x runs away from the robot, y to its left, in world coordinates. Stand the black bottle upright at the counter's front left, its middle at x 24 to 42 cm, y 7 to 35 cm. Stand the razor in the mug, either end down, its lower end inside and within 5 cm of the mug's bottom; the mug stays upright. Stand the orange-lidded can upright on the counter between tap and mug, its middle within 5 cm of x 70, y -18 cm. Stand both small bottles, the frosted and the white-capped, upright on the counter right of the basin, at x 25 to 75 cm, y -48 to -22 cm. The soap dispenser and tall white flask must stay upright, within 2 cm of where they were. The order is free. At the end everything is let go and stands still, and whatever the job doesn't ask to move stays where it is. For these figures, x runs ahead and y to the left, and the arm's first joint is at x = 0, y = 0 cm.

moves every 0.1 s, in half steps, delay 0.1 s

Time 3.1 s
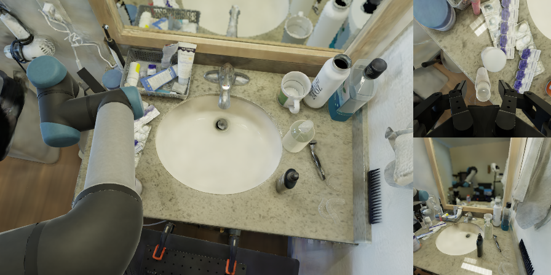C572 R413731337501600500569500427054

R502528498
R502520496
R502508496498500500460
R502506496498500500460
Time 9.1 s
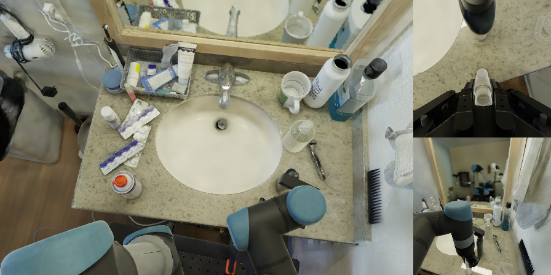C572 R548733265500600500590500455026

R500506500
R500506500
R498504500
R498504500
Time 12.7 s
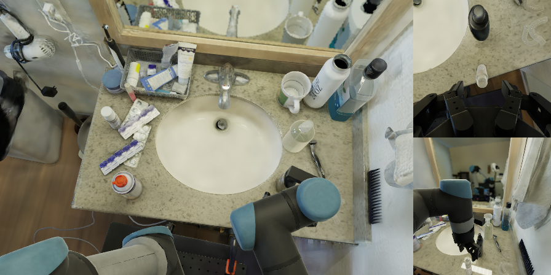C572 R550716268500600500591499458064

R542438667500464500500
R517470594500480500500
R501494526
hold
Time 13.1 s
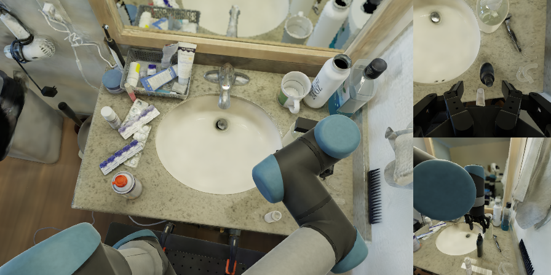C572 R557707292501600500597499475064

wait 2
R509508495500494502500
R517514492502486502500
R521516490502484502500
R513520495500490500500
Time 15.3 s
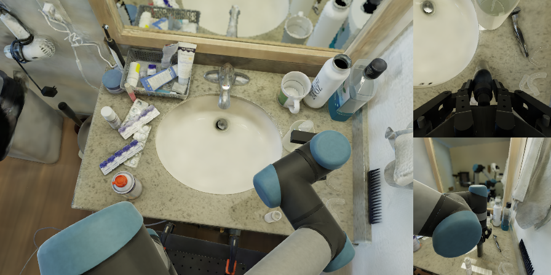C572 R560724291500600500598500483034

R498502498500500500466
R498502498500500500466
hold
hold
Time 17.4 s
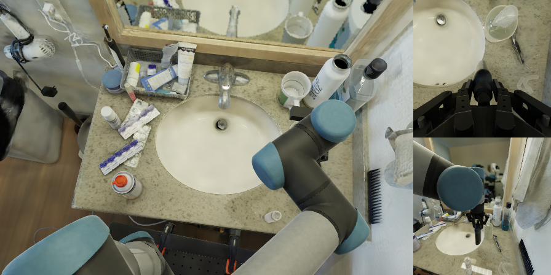C572 R555707300500600500598500483034

R404506557500496500490
R369510568500494500490
R340512573500492500490
R311516568500490500490
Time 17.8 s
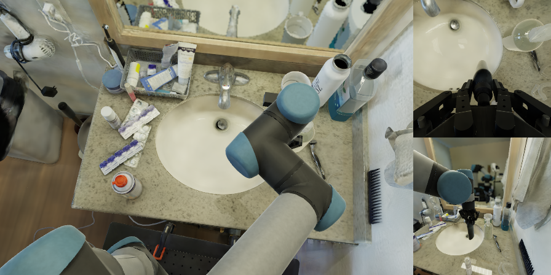C572 R538708310500600500599500485034

R289516558500490500490
R271516542500490500490
R259518523500490500490
R253518498500490500490
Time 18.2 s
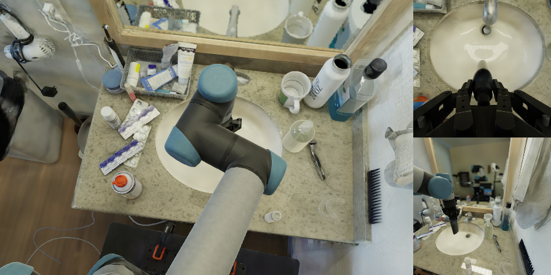C572 R500711320501600501600500491034

R253518474498490500490
R262518451498490500490
R275518432500490500490
R293518416500490500490
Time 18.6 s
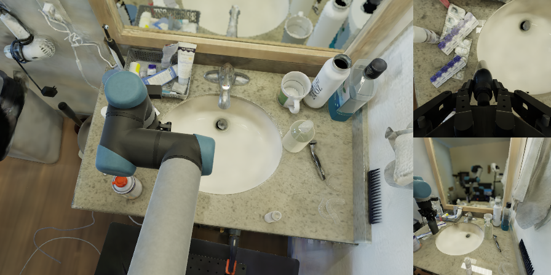C572 R456714316501600500600499498034

R318516406500490500490
R342514404498492500490
R372512407500492500490
R399510418
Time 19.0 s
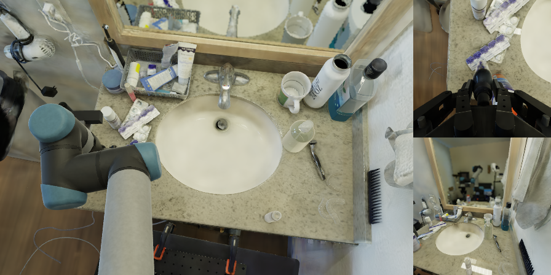C572 R424716300501600500600499503034

R428510433
R458506458500498500490
R482504480
R497502492
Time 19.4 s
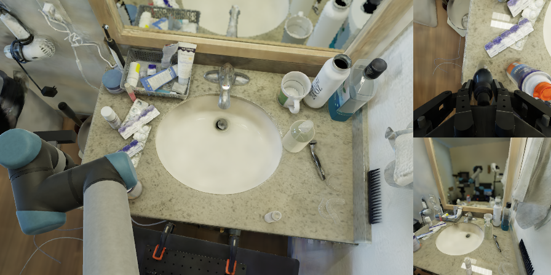C572 R412718290500600501600499505034

R498502496
R500502496
R500502496
R500502496
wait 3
R500502500
R500504500
R500506500
R500508498
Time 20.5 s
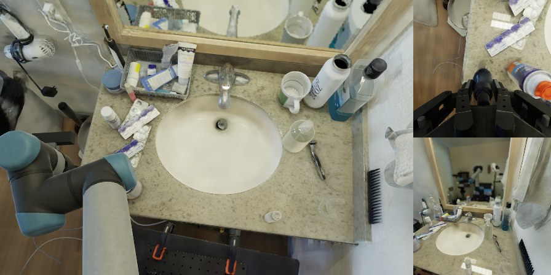C572 R412718289500600501600500506034

R500508500
R500506500
R500506500
R500508500
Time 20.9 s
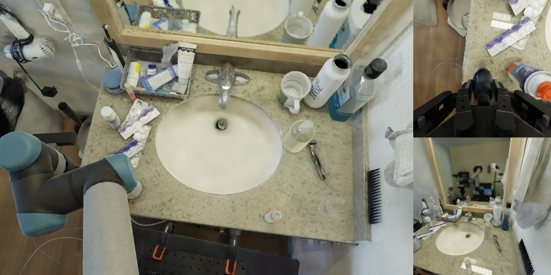C572 R412719289500600501600500506034

R500508500
R500508500
R500508500
R500508500
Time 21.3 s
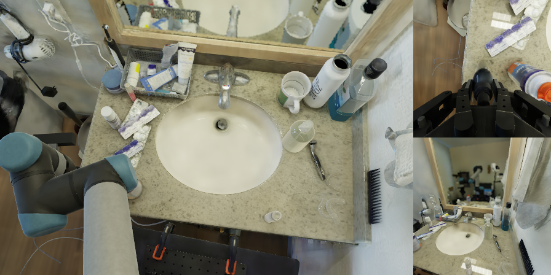C572 R412720289500600501600500506034

R500508500
R500508498
R500508498
R500508500
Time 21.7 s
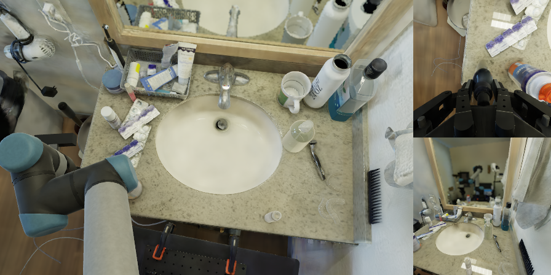C572 R412721289500600501600500506034

R500508500
R500508500
R500508500
R500508500
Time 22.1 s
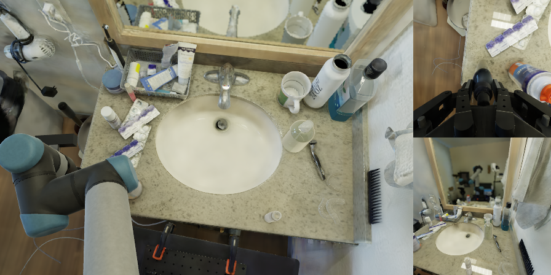C572 R412721289500600501600500506034

R500508500
R500508498
R500508500498500500490
R500508498
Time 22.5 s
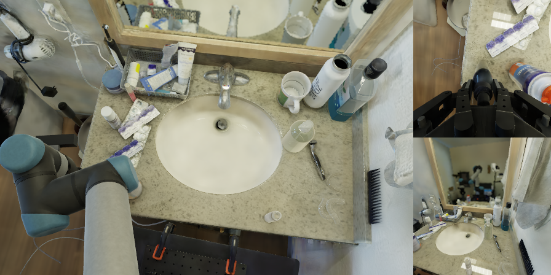C572 R412722289500600501600500506034

R500506500
R500504500
R500504502
R500504502
R500506500
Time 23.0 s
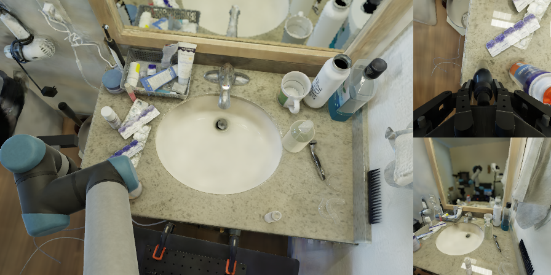C572 R412723289500600500600500506034

R500504500
R500504500
R500504500
R500504500
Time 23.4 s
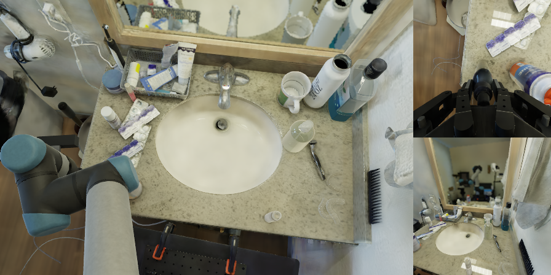C572 R412724289500600500600500506033

R500500500
hold
hold
hold
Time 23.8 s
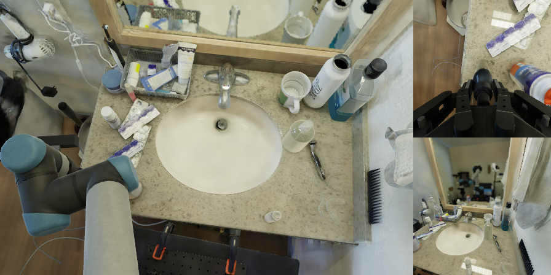C572 R412724289500600500600500506033

hold
R500500500500500500520
R500500500500500500520
R500500500500500500520
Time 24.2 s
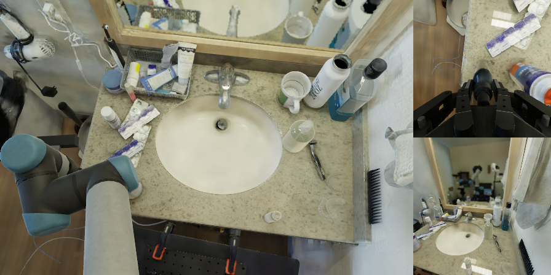C572 R412724289500600500600500506036

R500500500500500500515
R500472500
R500446500
R500406502502500500509
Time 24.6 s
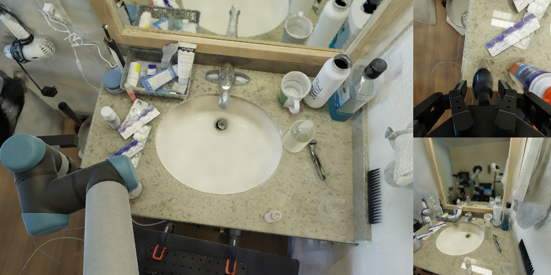C572 R412722289501600500600499506053

R500386502502500500509
R500416502502500500508
R500460502
hold
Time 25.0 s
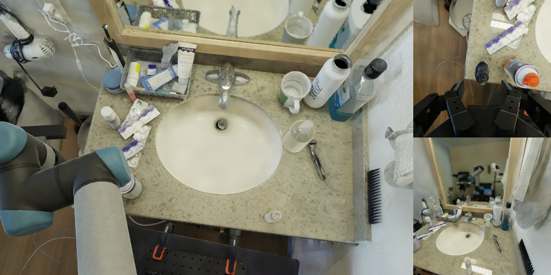C572 R412706289501600500600499506062

hold
R500500524500506500500
R508510587500524500500
R520528667500546500500
R542550727500562500500
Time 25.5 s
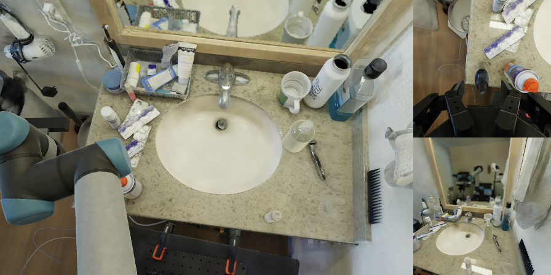C572 R412707298501600500600499497062

R561570741500566500500
R570578712500560500500
R556560644502542500500
R530530567502520500500
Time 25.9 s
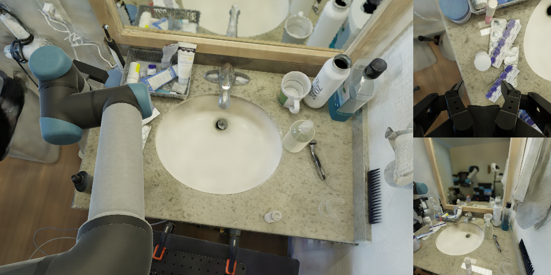C572 R422719337501600500592499460062

R508508517
hold
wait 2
R502512502
R502524502
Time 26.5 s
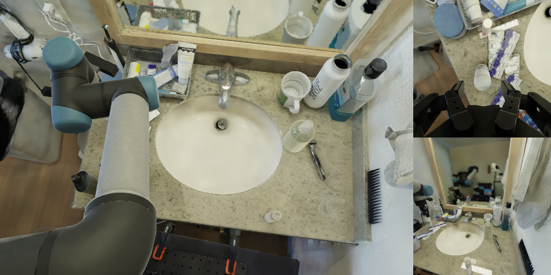C572 R424721342501600500589500455062

R502534500
R500536500
R500536498
R500528500
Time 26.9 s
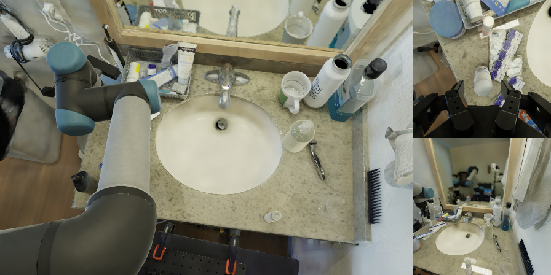C572 R424726343501600501589500455062

R502528498
R502530498
R500536498
R500536498
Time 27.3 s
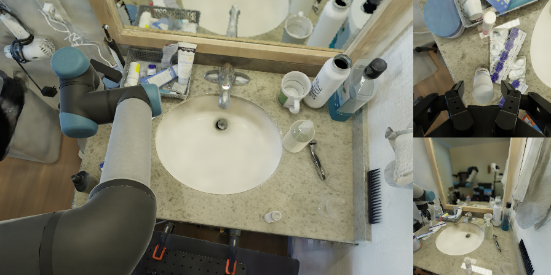C572 R425731343501600501589500455062

R500534500
R502528498
R502520498
R502516496
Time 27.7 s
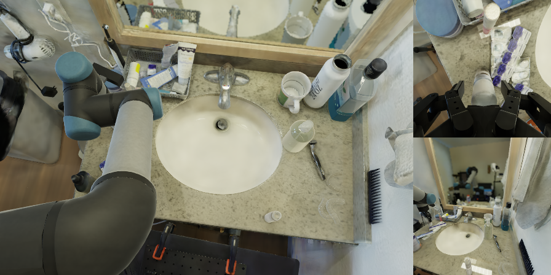C572 R424736343501600501589500455062

R500510498498500500460
R500506498498500500460
R500504498498500500460
R500504498500500500460
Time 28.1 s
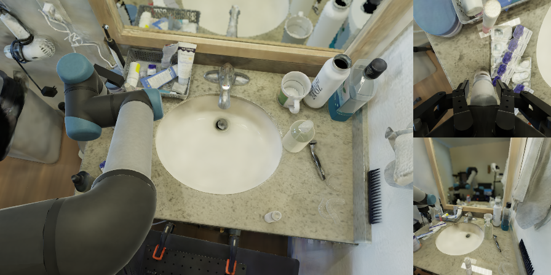C572 R425737343501600500589500455040

R500504498500500500467
R500504498498500500467
R500504498498500500467
R500504498
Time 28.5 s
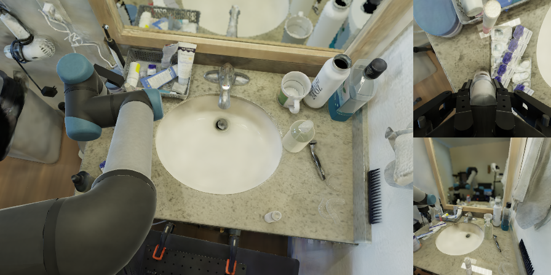C572 R425737343501600500589500455033

R500504498
R500504496
R500504496
R500464498
R500424498
R500430498
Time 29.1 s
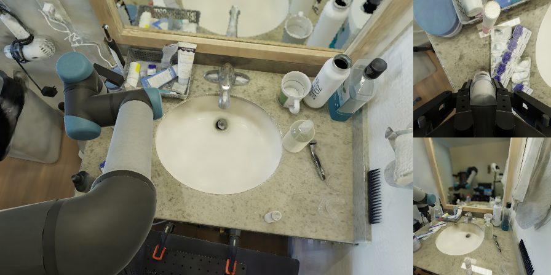C572 R425734343501600500589499455033

R500466500
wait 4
R510498503
R539498508500502500490
R583500512500506500490
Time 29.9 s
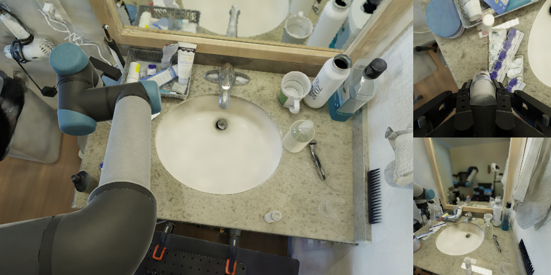C572 R426728343501600500589499455033

R629502514500510500490
R668504510500512500490
R703504501500514500490
R729504484502518500490
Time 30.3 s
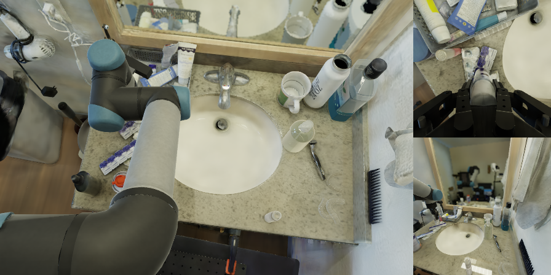C572 R449729345501600499586499450033

R747506462502520500490
R753508438500520500490
R753508414500520500490
R746510387500522500490
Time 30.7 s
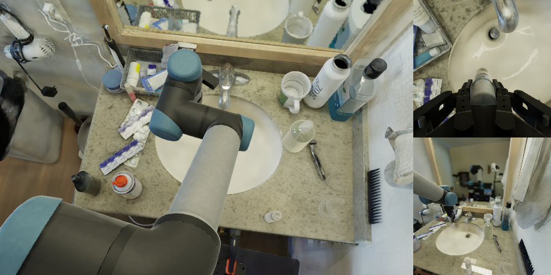C572 R493730338500600500580499440033

R732510364502522500490
R712512346500522500490
R689512335500522500490
R659512328500522500490
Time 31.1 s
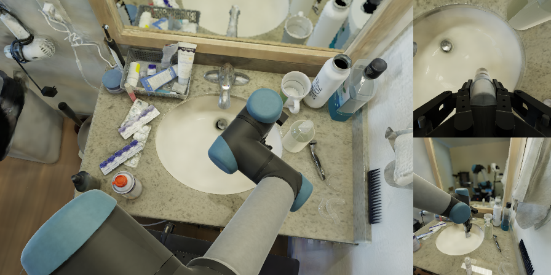C572 R535732313500600500571500429033

R631512330500520500490
R606512335500518498490
R581512349500516498490
R559510367500514500490
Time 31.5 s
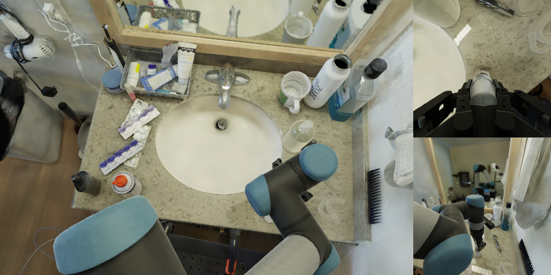C572 R558734283500600500561500421033

R541508391500512500490
R528506418500508500490
R513504449
R504502476
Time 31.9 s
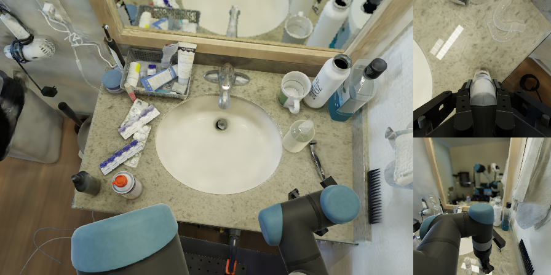C572 R566735265500600500556500417033

R499502494
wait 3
R500504500
R500504500
R500506500
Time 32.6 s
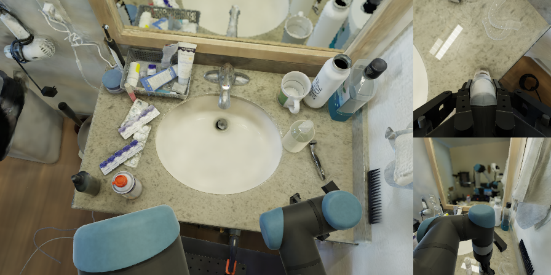C572 R566736263501600500555500417033

R500506500500502500490
R500506500
R500506500
R498506500
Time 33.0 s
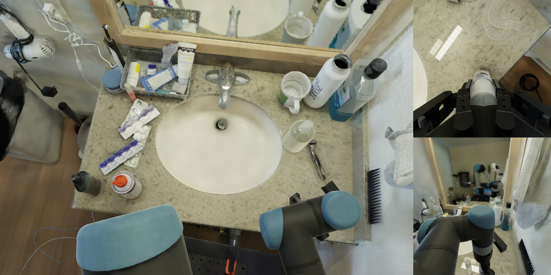C572 R566736263501600500555500416033

R500506500
R498506500
R500506500
R500506500
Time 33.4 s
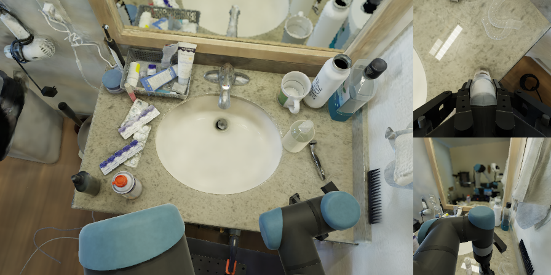C572 R566737263501600500555500416033

R500504500
R500504500
R500506500
R500500500
